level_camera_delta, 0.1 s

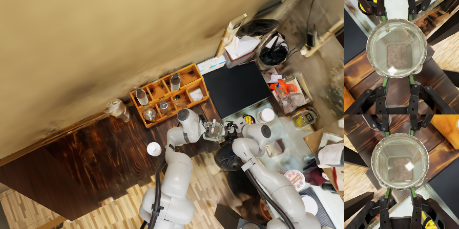R 331 1462 186, -43 90 9, 19 -1 98, 45. L 203 1466 214, 43 90 -8, -19 0 -98, 44. Camera 1552, 0 98 21, 100 0 0

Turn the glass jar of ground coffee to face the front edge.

R498500512499480500499 L502500489500480500499
